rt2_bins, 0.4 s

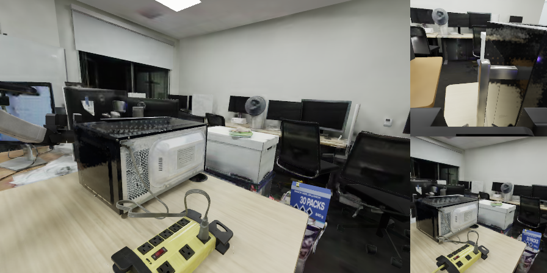R 594 310 122, 96 -26 -9, -26 -97 5, 32. Camera 221 -533 377, 80 56 -22, 58 -81 6

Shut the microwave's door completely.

0 130 122 142 129 128 120 145
